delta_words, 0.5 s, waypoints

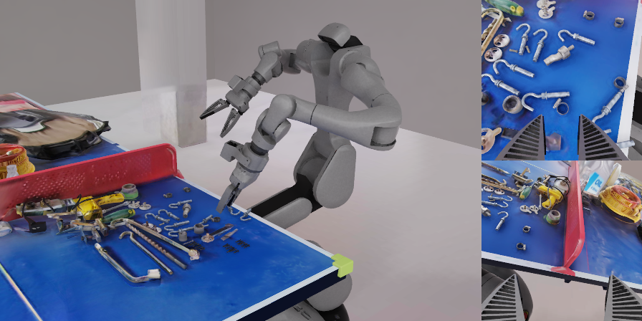R -110 599 2028, -69 66 -29, -62 -34 70, 119. L -50 731 1586, -42 87 25, 51 0 86, 47. Camera 795, 0 34 94, 100 0 0

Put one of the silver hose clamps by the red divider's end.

R close 1 L left 27 down 44 away 15 cw 1 tipleft 1 close 6
